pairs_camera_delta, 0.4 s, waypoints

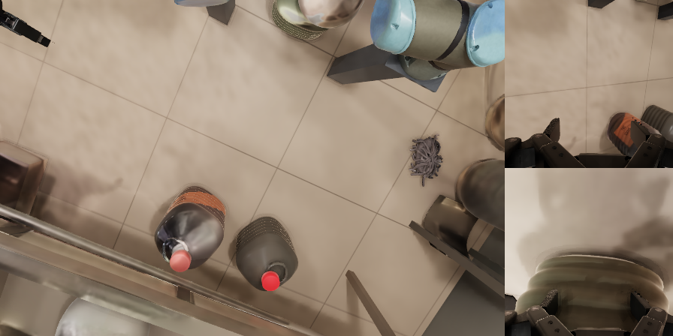R 290 -838 1299, -40 36 84, 90 35 28, 87. L -563 -341 813, 25 12 96, 84 46 -28, 87. Camera 1531, 5 22 -97

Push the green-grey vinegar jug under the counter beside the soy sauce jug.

R: position x=-7 y=+9 z=+1 rotation rx=-1.0 ry=+0.2 rz=-0.5 grip=+1 | L: position x=+0 y=+0 z=+0 grip=+1
